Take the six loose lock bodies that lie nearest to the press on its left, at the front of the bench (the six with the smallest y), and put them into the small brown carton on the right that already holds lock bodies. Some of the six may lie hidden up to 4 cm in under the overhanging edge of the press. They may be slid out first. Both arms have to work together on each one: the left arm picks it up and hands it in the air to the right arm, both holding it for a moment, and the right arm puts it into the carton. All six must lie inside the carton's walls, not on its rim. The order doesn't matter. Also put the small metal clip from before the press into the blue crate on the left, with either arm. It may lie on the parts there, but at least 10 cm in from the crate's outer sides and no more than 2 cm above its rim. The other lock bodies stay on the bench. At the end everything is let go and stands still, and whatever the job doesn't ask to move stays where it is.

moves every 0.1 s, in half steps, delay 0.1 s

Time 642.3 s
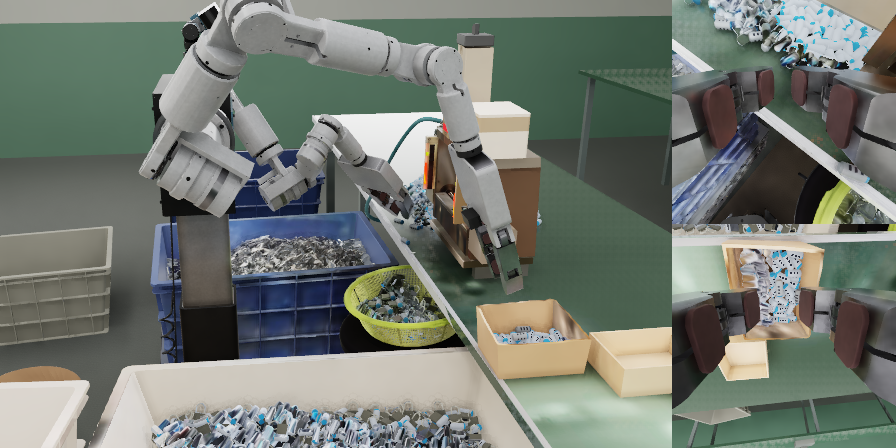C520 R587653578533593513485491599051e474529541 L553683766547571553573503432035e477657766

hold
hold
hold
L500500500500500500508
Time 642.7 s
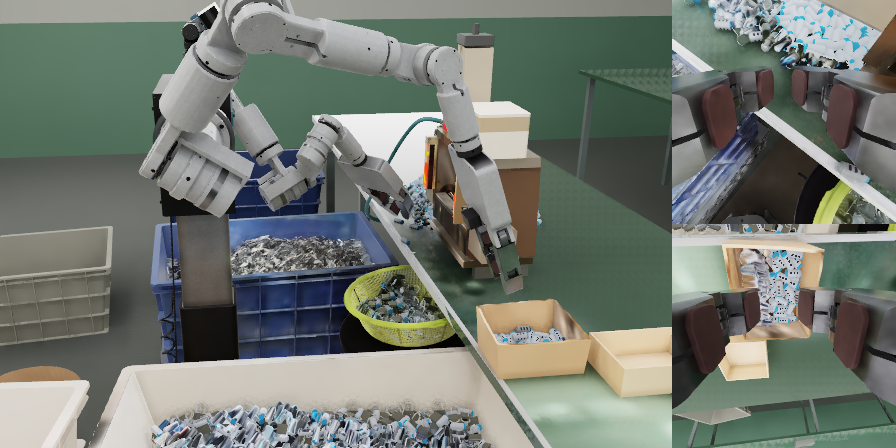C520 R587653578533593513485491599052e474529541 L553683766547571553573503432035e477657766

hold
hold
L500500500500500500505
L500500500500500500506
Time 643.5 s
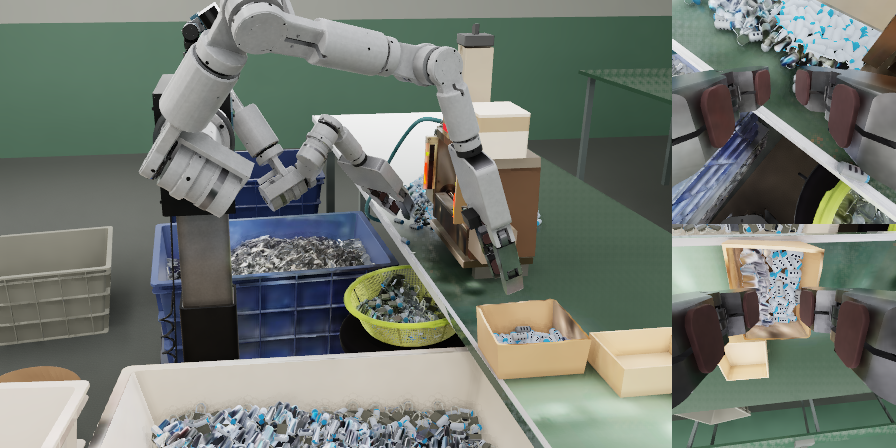C520 R587653578533593513485491599052e474529541 L553683766547571553573503432040e477657766

hold
hold
L500500500500500500507
hold
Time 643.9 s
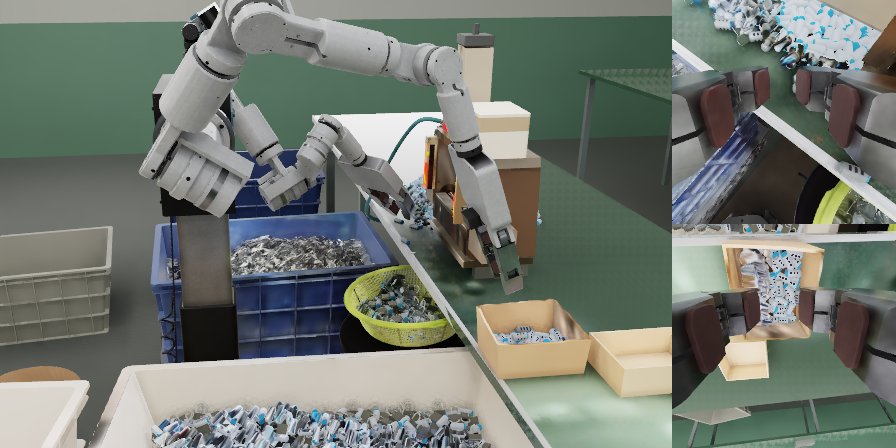C520 R587653578533593513485491599051e474529541 L553683766547571553573503432040e477657766

hold
hold
L500500500500500500507
hold
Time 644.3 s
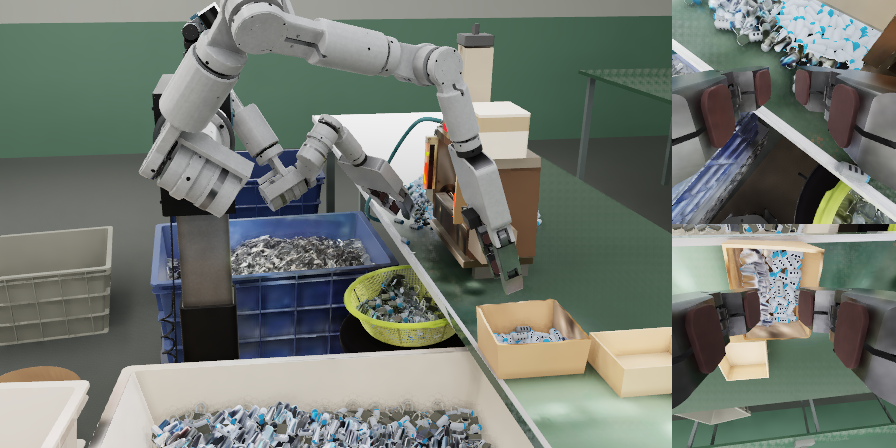C520 R587653578533593513485491599052e474529541 L553683766547571553573503432039e477657766

hold
hold
L500500500500500500506
hold
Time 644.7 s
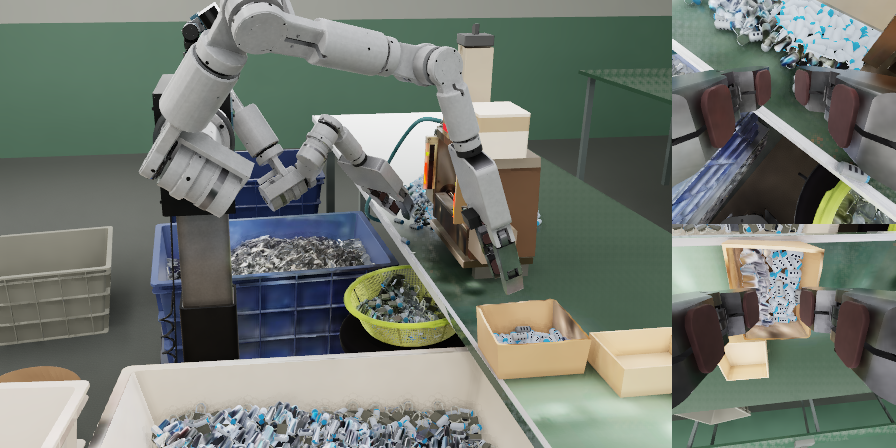C520 R587653578533593513485491599053e474529541 L553683766547571553573503432039e477657766

hold
hold
L500500498500500500508
hold
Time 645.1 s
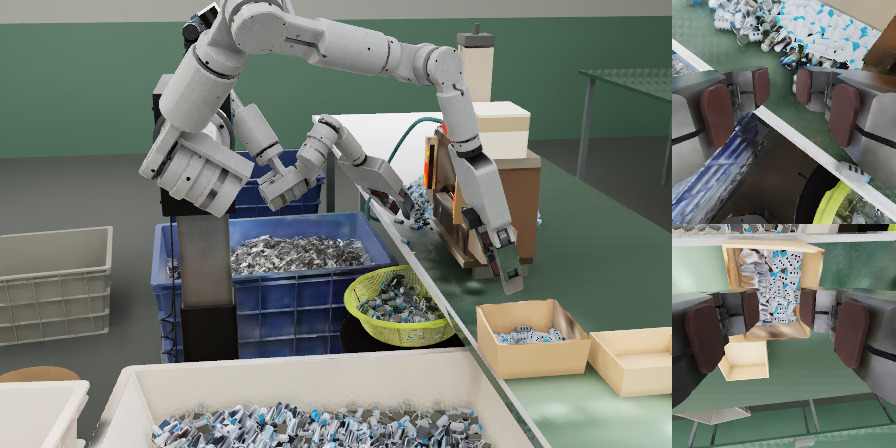C520 R587653578533593513485491599051e474529541 L553683766547571553573503432041e477657766

hold
hold
L500500500500500500507
hold
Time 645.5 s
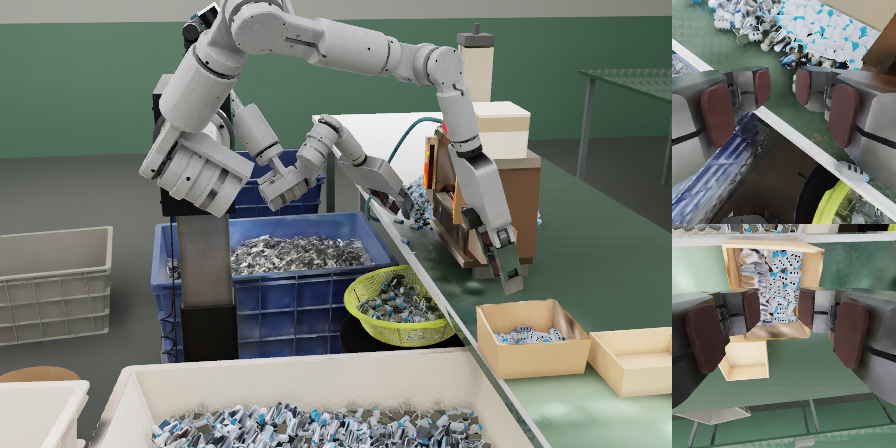C520 R587653578533593513485491599051e474529541 L553683766547571553573503432040e477657766

hold
hold
L500500500500500500505
L500500500500500500505
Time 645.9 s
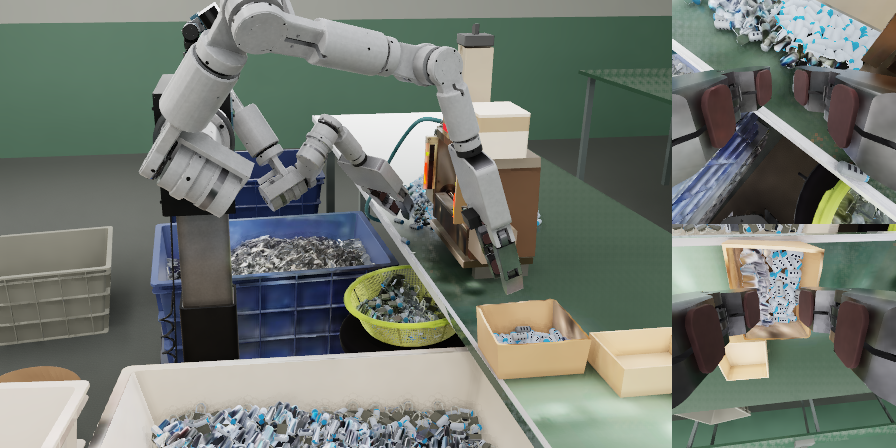C520 R587653578533593513485491599052e474529541 L553683766547571553573503432038e477657766

hold
hold
L500500500500500500505
hold
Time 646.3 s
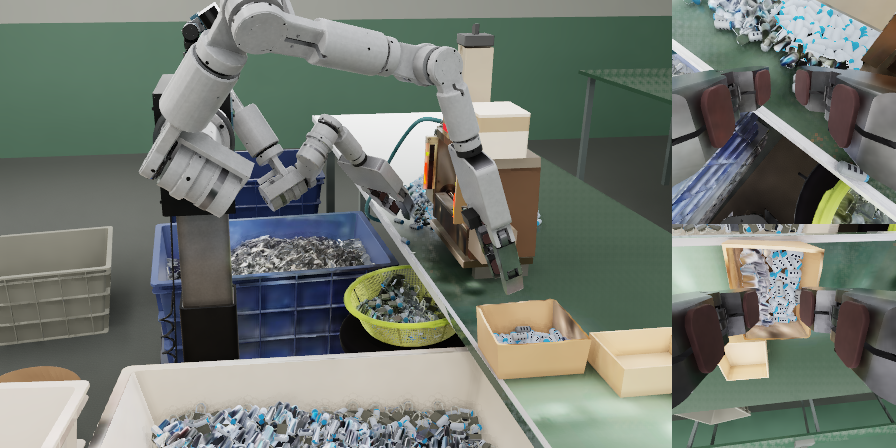C520 R587653578533593513485491599052e474529541 L553683766547571553573503432039e477657766

hold
hold
L500500500500500500508
hold
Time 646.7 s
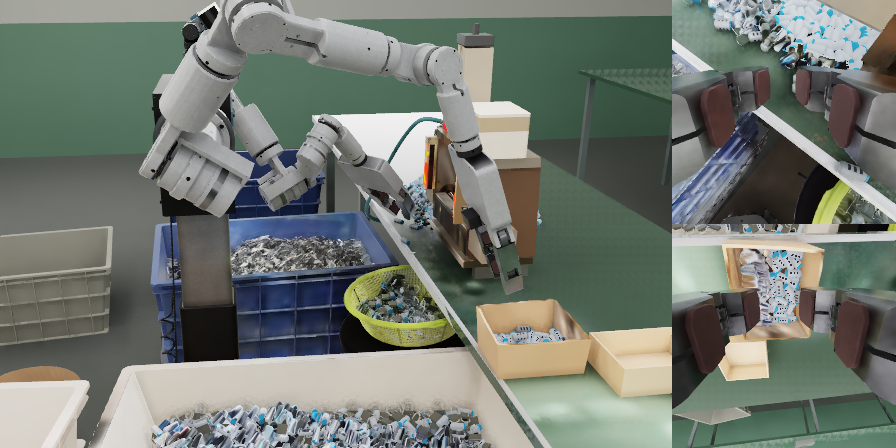C520 R587653578533593513485491599051e474529541 L553683766547571553573503432040e477657766

hold
hold
L500500500500500500506
hold
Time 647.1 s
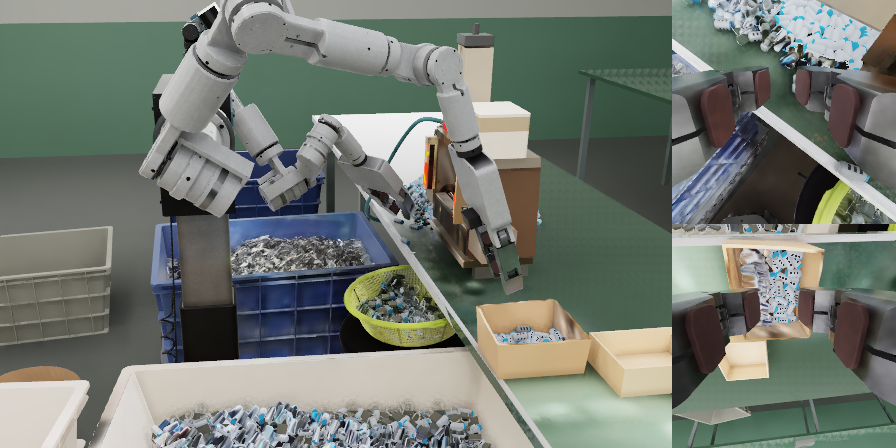C520 R587653578533593513485491599052e474529541 L553683766547571553573503432040e477657766

hold
hold
hold
L500500500500500500506
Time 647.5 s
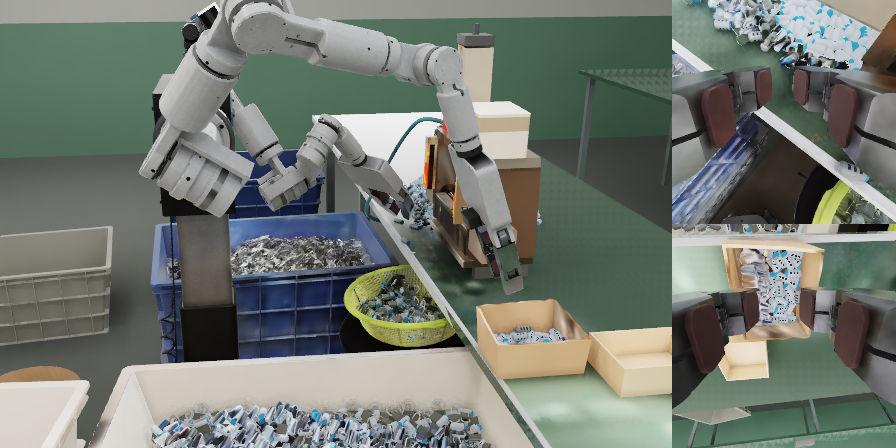C520 R587653578533593513485491599053e474529541 L553683766547571553573503432038e477657766

hold
hold
L500500500500500500505
hold
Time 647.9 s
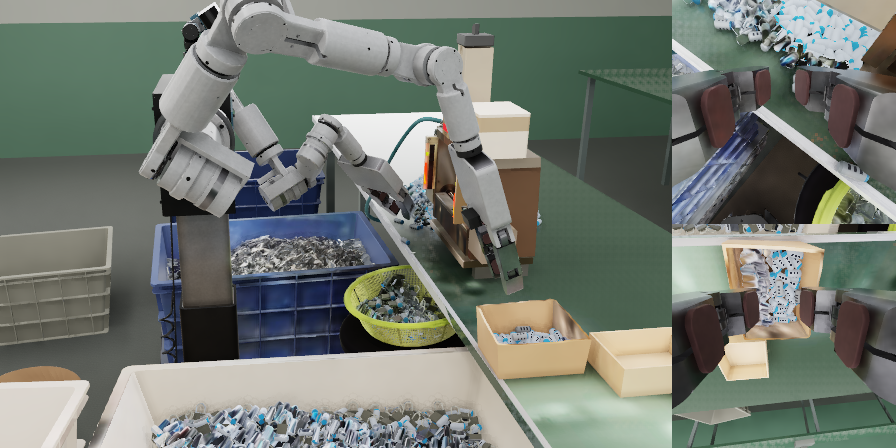C520 R587653578533593513485491599052e474529541 L553683766547571553573503432039e477657766

hold
hold
L500500500500500500505
hold
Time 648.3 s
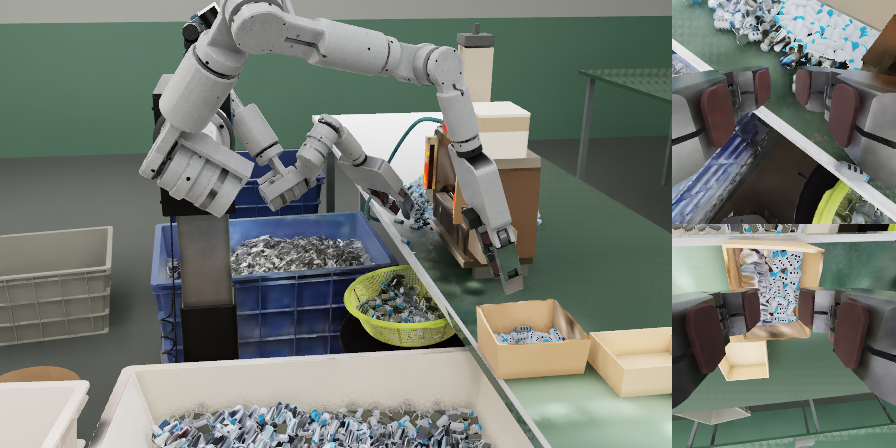C520 R587653578533593513485491599051e474529541 L553683766547571553573503432040e477657766

hold
hold
L500500500500500500507
hold
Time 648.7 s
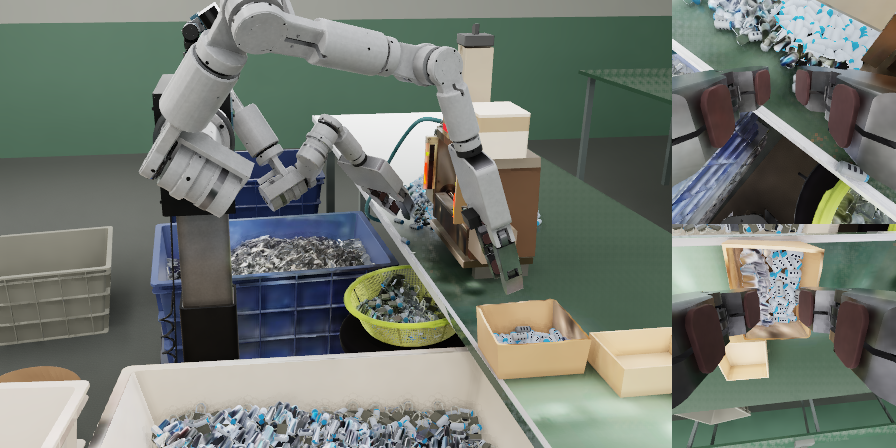C520 R587653578533593513485491599052e474529541 L553683766547571553573503432039e477657766

hold
hold
L500500500500500500506
hold
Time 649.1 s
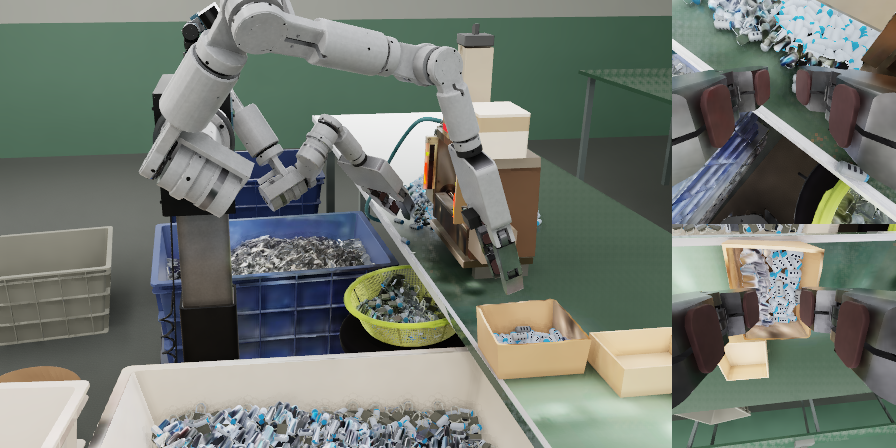C520 R587653578533593513485491599052e474529541 L553683766547571553573503432040e477657766

hold
hold
L500500500500500500506
hold
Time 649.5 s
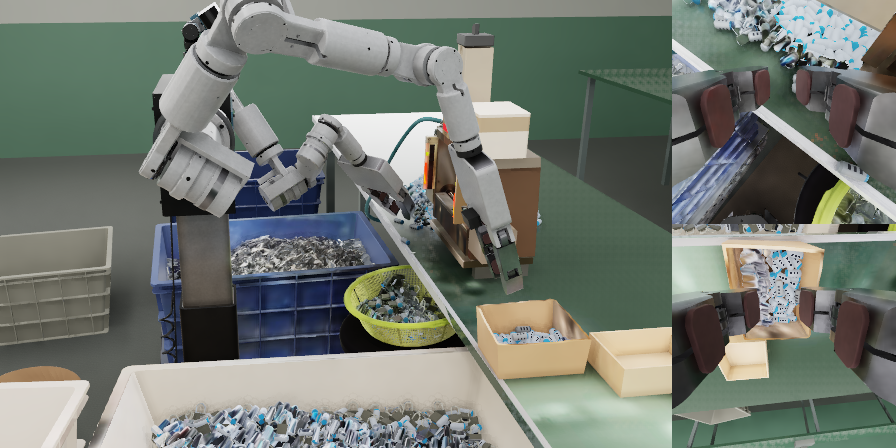C520 R587653578533593513485491599051e474529541 L553683766547571553573503432040e477657766

hold
hold
hold
hold
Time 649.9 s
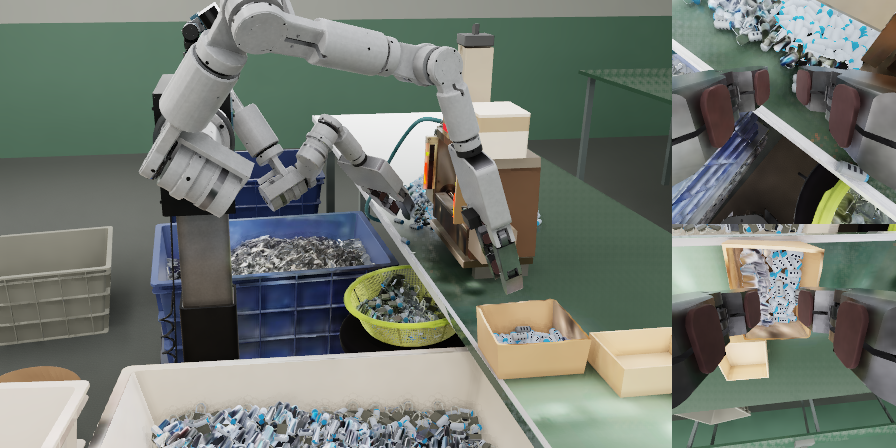C520 R587653578533593513485491599051e474529541 L553683766547571553573503432040e477657766

hold
L500500500500500500505
L500500500500500500505
hold
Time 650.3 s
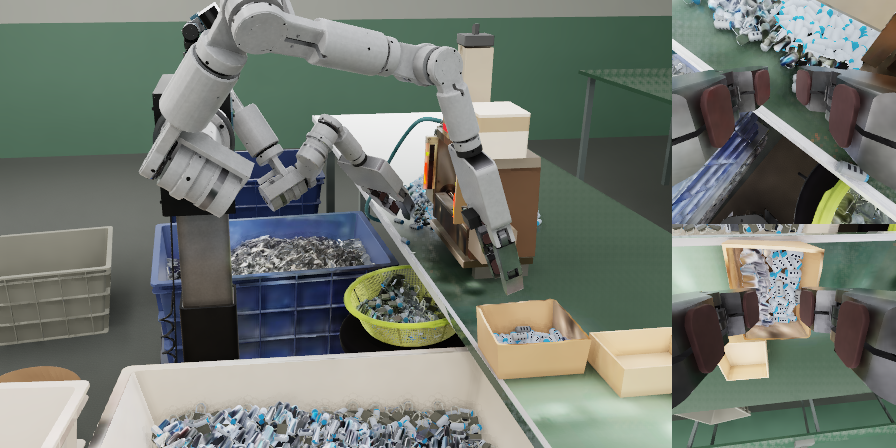C520 R587653578533593513485491599053e474529541 L553683766547571553573503432040e477657766

hold
hold
L500500500500500500507
hold
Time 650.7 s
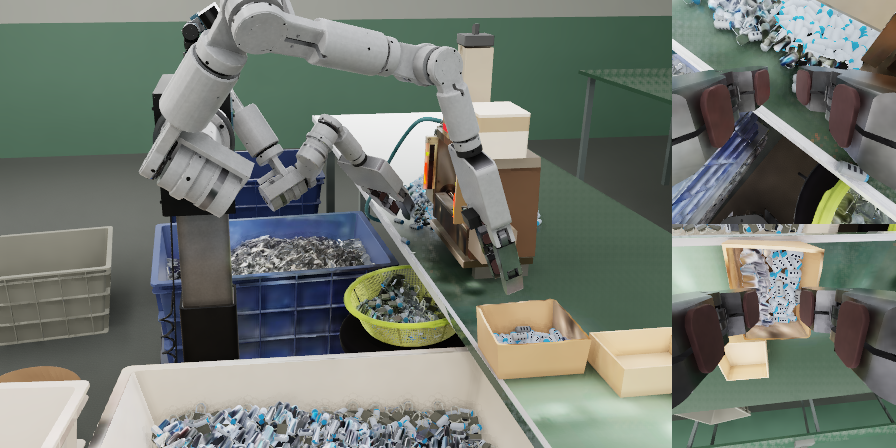C520 R587653578533593513485491599051e474529541 L553683766547571553573503432040e477657766

hold
hold
L500500500500500500508
hold
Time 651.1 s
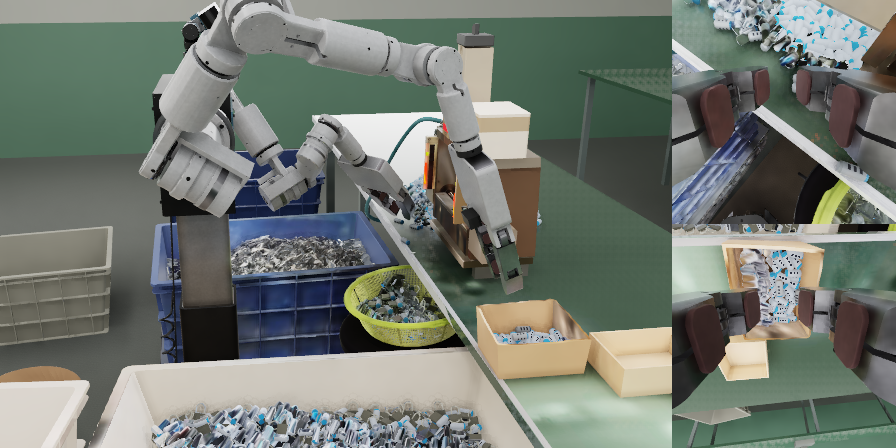C520 R587653578533593513485491599051e474529541 L553683766547571553573503432040e477657766

hold
hold
L500500500500500500506
hold
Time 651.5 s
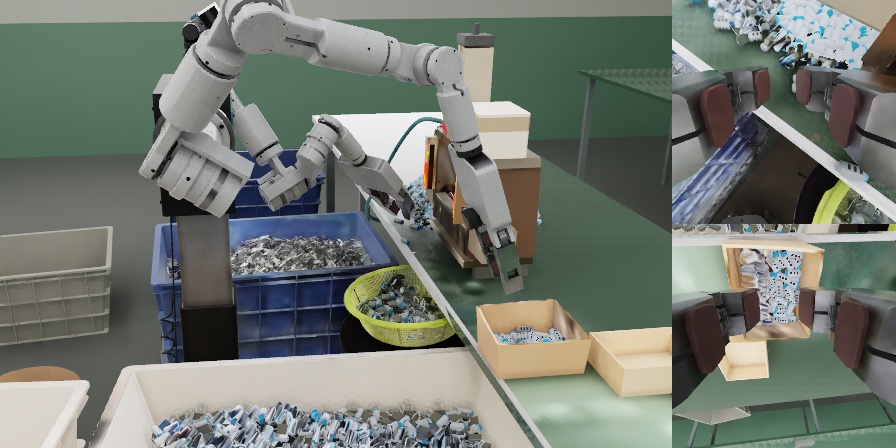C520 R587653578533593513485491599052e474529541 L553683766547571553573503432040e477657766

hold
hold
L500500502500500500506
hold
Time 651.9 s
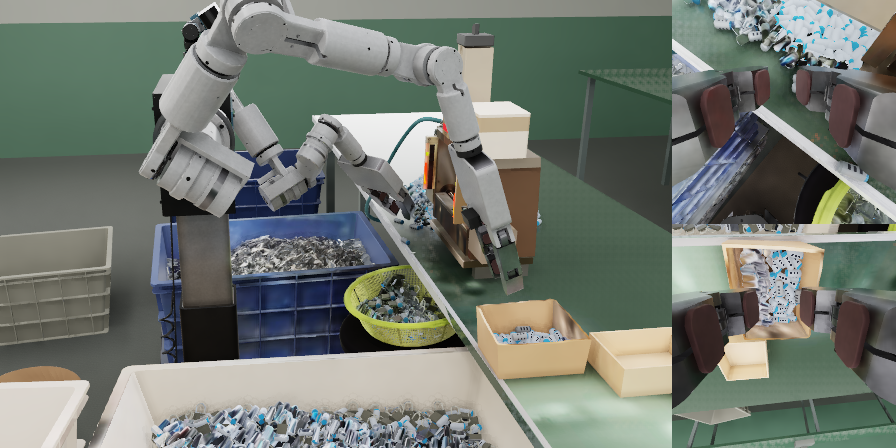C520 R587653578533593513485491599052e474529541 L553683766547571553573503432040e477657766

hold
L500500500500500500505
hold
hold
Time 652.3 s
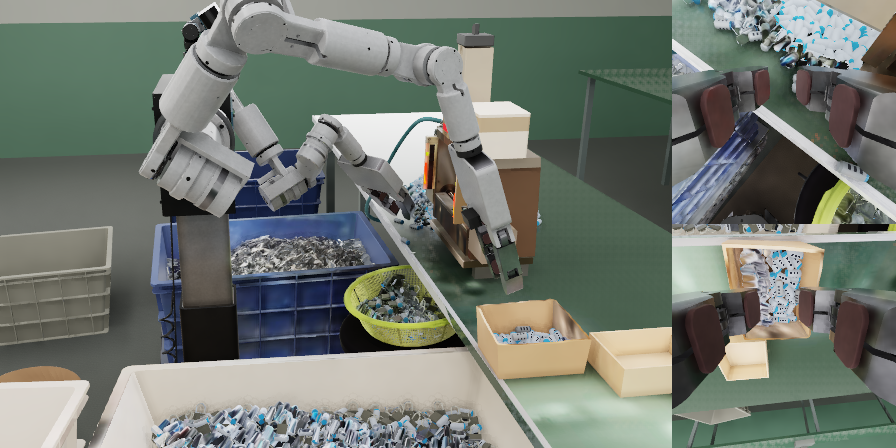C520 R587653578533593513485491599051e474529541 L553683766547571553573503432039e477657766

hold
L500500500500500500508
hold
hold
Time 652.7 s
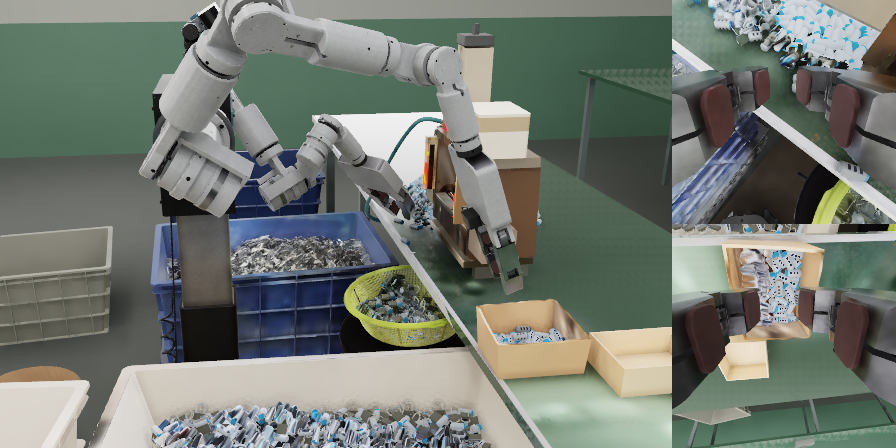C520 R587653578533593513485491599052e474529541 L553683766547571553573503432038e477657766

hold
L500500500500500500508
hold
hold
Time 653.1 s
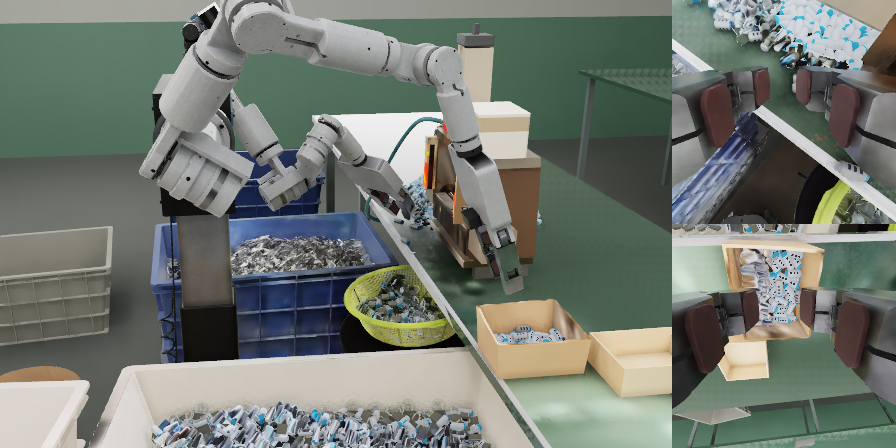C520 R587653578533593513485491599053e474529541 L553683766547571553573503432037e477657766

hold
L500500500500500500508
hold
hold
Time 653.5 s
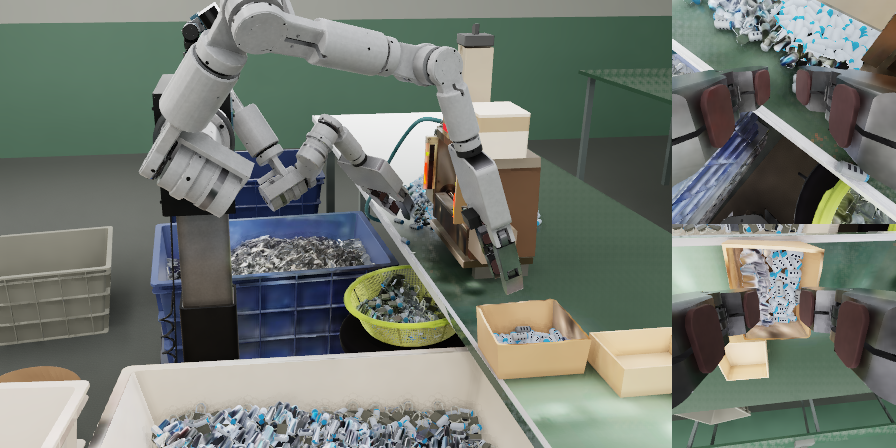C520 R587653578533593513485491599051e474529541 L553683766547571553573503432037e477657766

hold
L500500500500500500508
hold
hold
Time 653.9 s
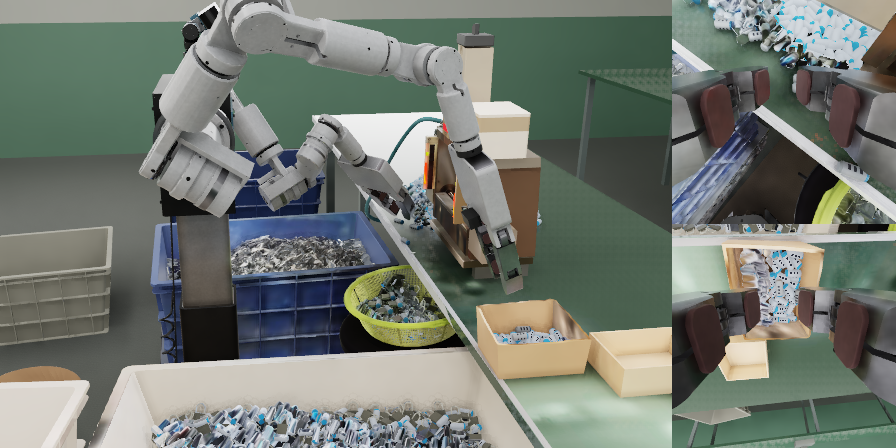C520 R587653578533593513485491599051e474529541 L553683766547571553573503432038e477657766

hold
L500500500500500500506
hold
hold
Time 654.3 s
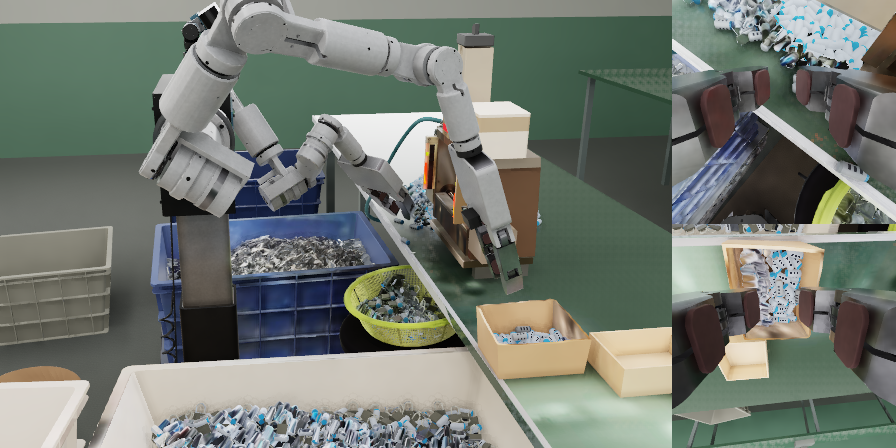C520 R587653578533593513485491599052e474529541 L553683766547571553573503432037e477657766

hold
L500500500500500500509
hold
hold
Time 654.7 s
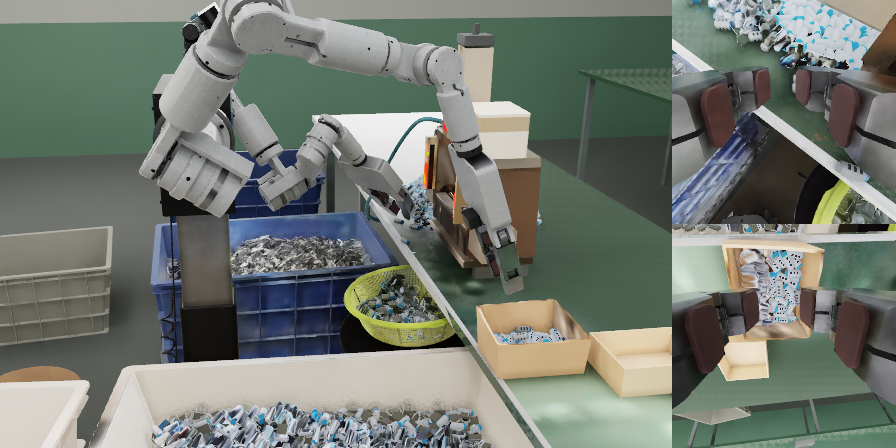C520 R587653578533593513485491599052e474529541 L553683766547571553573503432035e477657766

L500500500500500500505
L500500500500500500506
hold
hold
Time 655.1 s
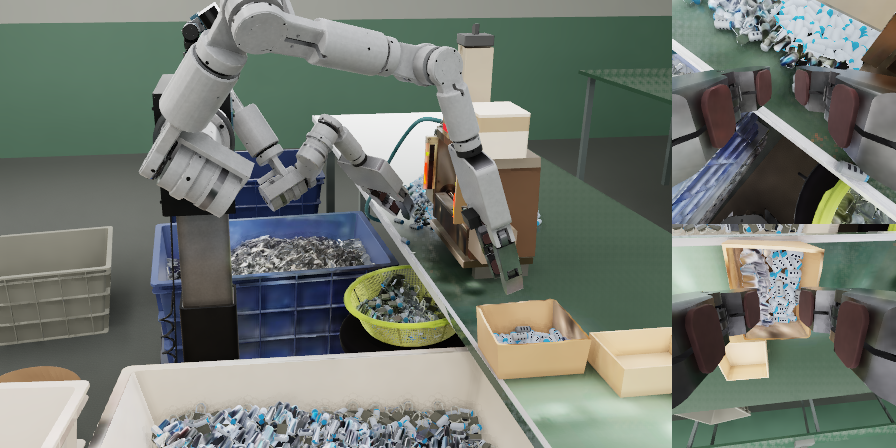C520 R587653578533593513485491599051e474529541 L553683766547571553573503432034e477657766

L500500500500500500533
L500500500500500500530
L500500500500500500507
hold
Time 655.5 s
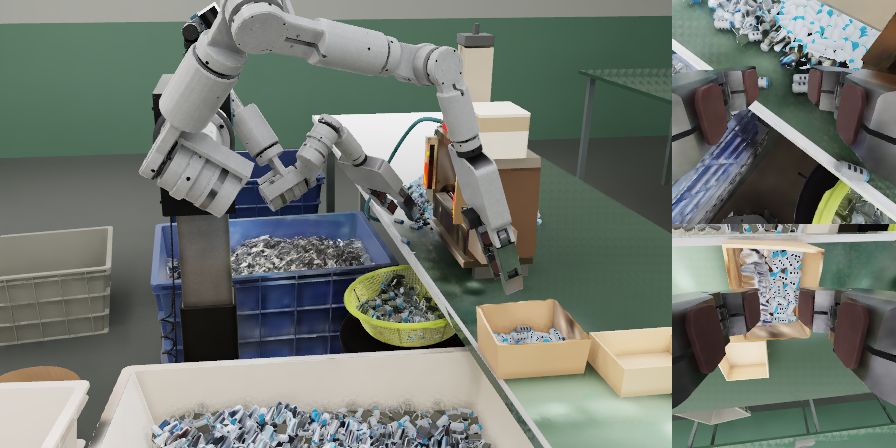C520 R587653578533593513485491599051e474529541 L553683766547571553573503432064e477657766

hold
L500500500500500500506
hold
hold
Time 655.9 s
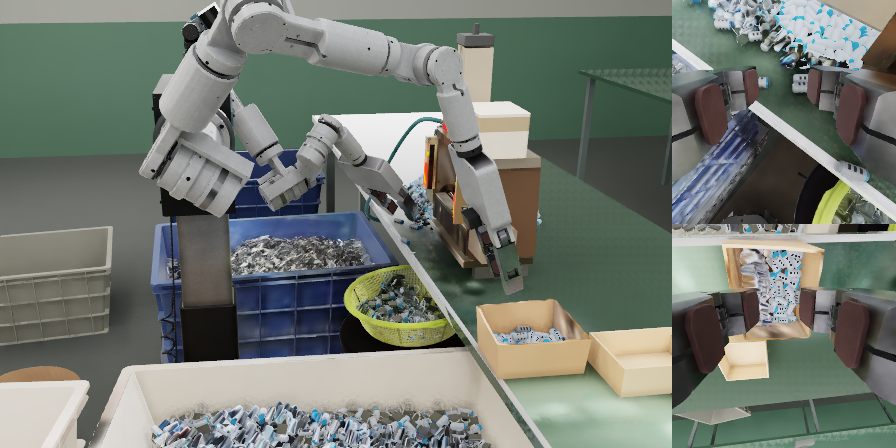C520 R587653578533593513485491599053e474529541 L553683766547571553573503432065e477657766

hold
L500500500500500500505
hold
hold
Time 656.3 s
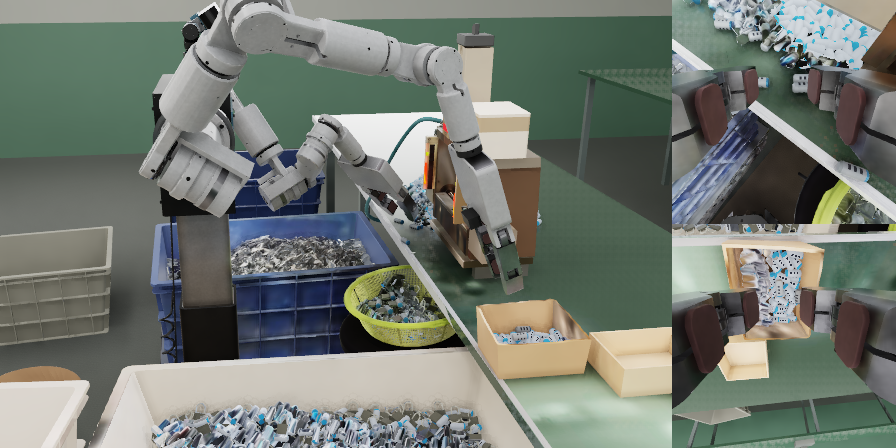C520 R587653578533593513485491599052e474529541 L553683766547571553573503432066e477657766

hold
hold
L500500500500500500505
hold
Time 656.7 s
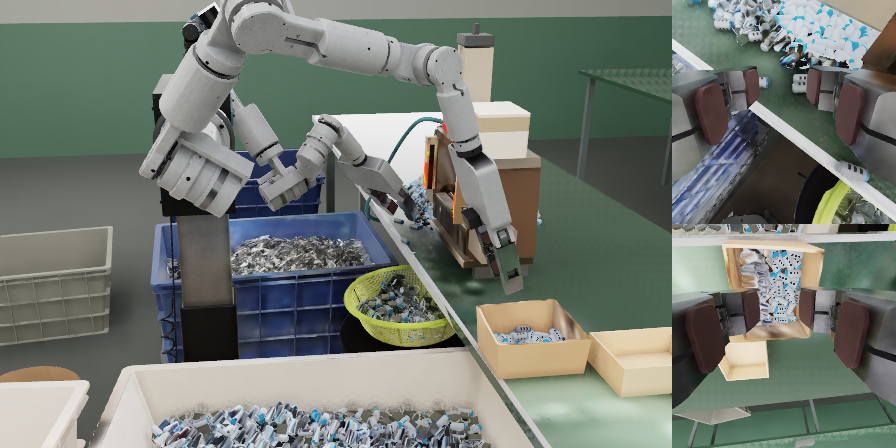C520 R587653578533593513485491599051e474529541 L553683766547571553573503432065e477657766

hold
hold
hold
L500500500500500500506
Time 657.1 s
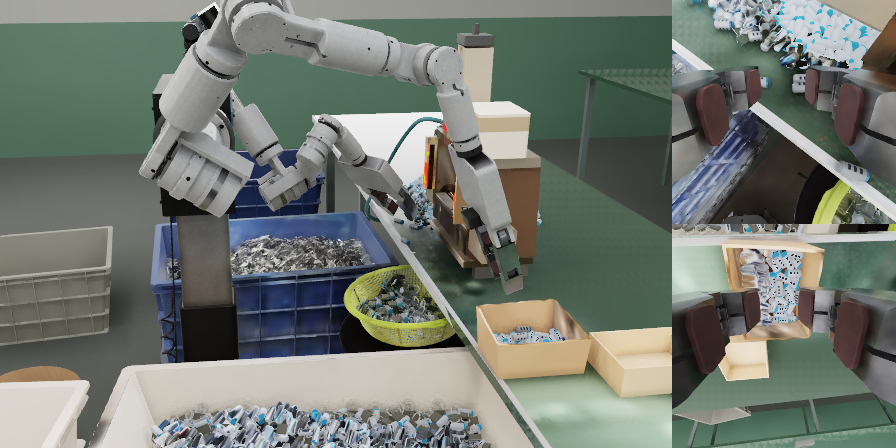C520 R587653578533593513485491599052e474529541 L553683766547571553573503432063e477657766

hold
hold
hold
L500500500500500500505
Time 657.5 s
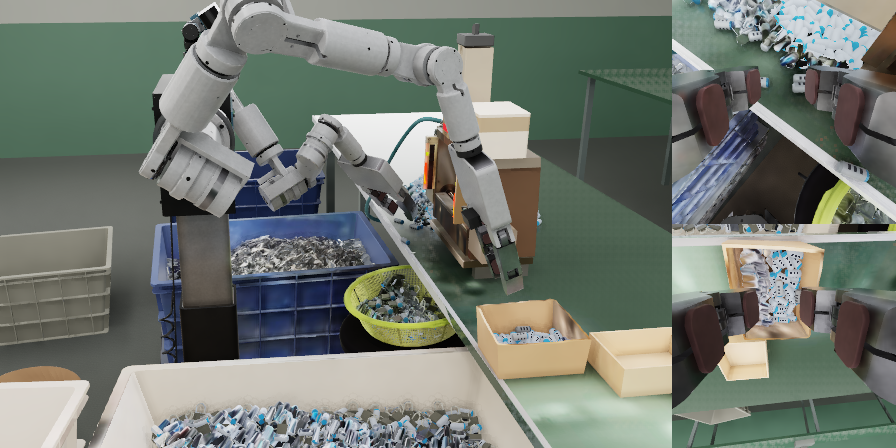C520 R587653578533593513485491599053e474529541 L553683766547571553573503432063e477657766

hold
hold
hold
hold
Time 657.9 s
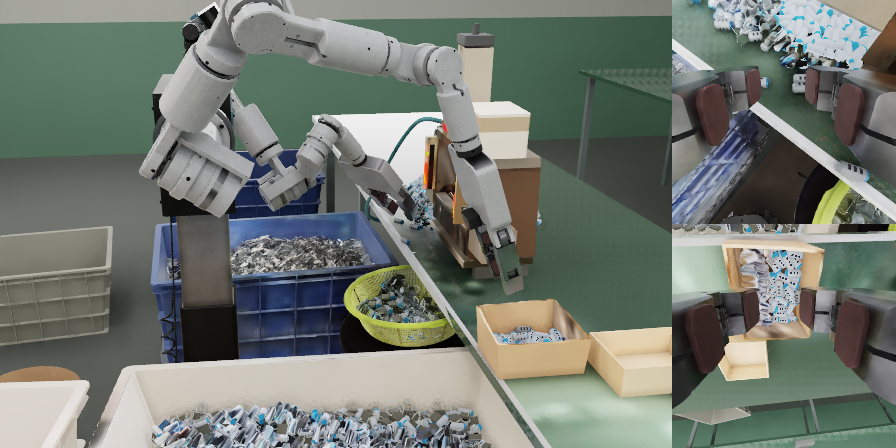C520 R587653578533593513485491599051e474529541 L553683766547571553573503432060e477657766

L500500500500500500506
hold
hold
hold
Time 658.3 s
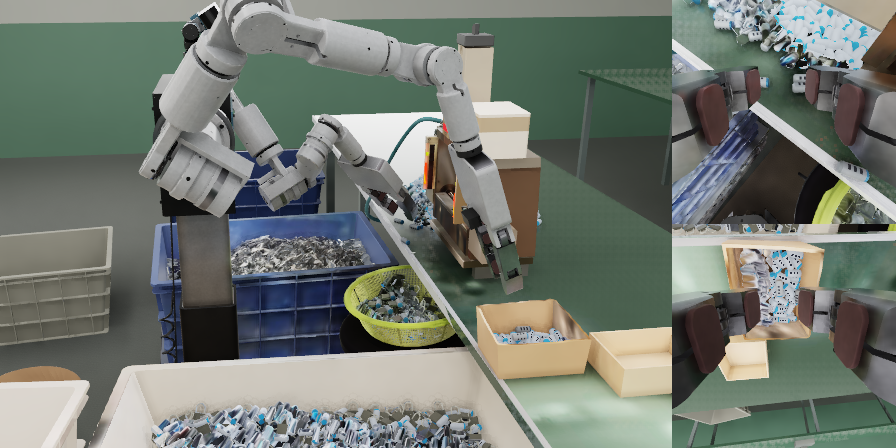C520 R587653578533593513485491599051e474529541 L553683766547571553573503432061e477657766

L500500500500500500505
hold
hold
hold
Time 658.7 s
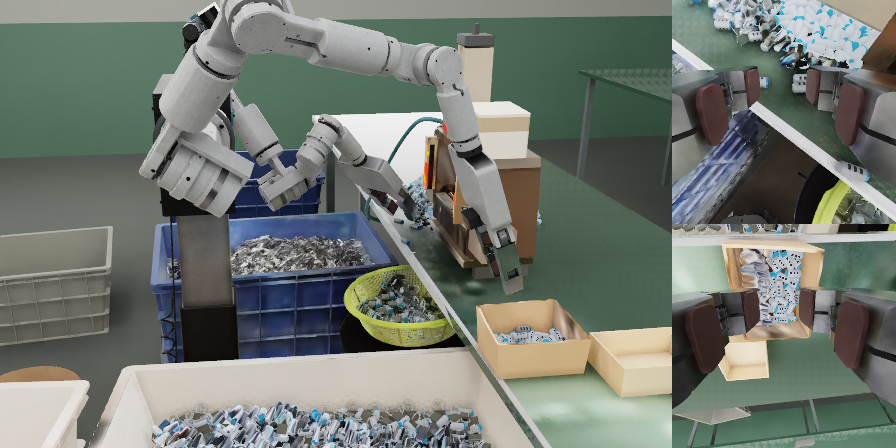C520 R587653578533593513485491599052e474529541 L553683766547571553573503432061e477657766

L500500500500500500505
hold
hold
hold
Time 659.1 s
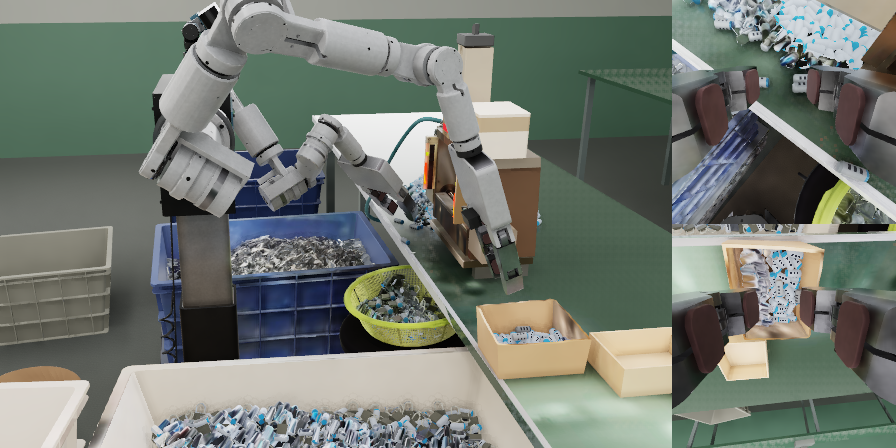C520 R587653578533593513485491599052e474529541 L553683766547571553573503432062e477657766

L500500498500500500505
L500500500500500500505
hold
hold
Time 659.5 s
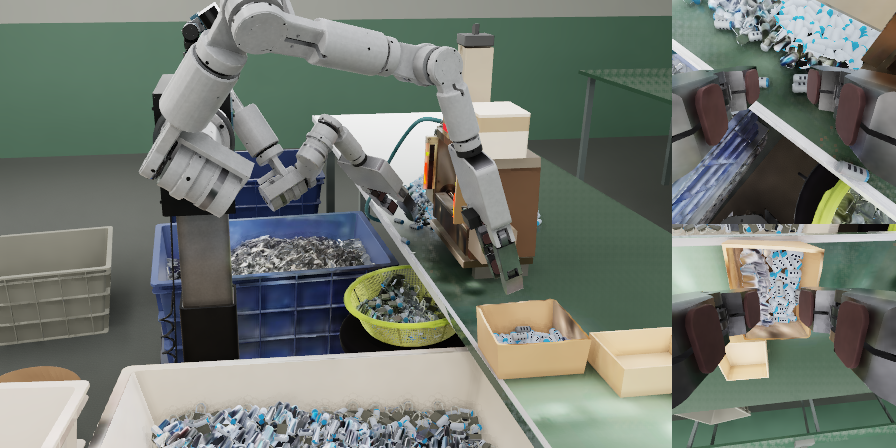C520 R587653578533593513485491599051e474529541 L553683766547571553573503432063e477657766

hold
L500500500500500500505
hold
hold
